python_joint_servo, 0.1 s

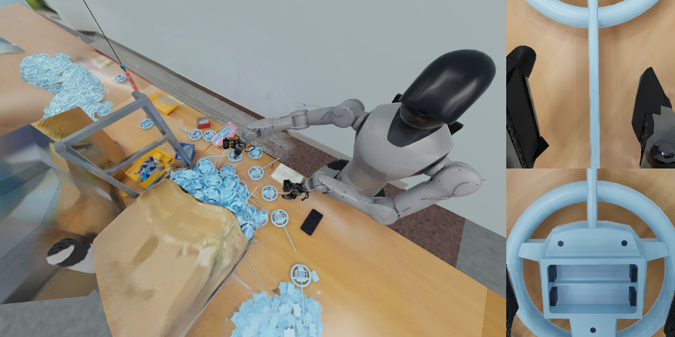R joints -73 -39 99 -61 -42 7 54, 411 -686 40, 42 -28 -86, -56 -83 0, 82. L joints 48 -101 -10 -69 57 32 -38, 356 -240 35, 51 -49 -71, -69 -72 -1, 46. Camera 810 -7 1143, -33 -39 -86, -76 65 0
right.servo_j([-1.273, -0.681, 1.729, -1.061, -0.739, 0.129, 0.946])
right.gripper.move(0.082)
left.servo_j([0.846, -1.757, -0.170, -1.199, 0.990, 0.553, -0.670])
left.gripper.move(0.046)

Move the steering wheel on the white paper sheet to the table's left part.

right.servo_j([-1.266, -0.689, 1.721, -1.045, -0.744, 0.124, 0.934])
right.gripper.move(0.042)
left.servo_j([0.853, -1.765, -0.169, -1.178, 0.989, 0.547, -0.654])
left.gripper.move(0.003)
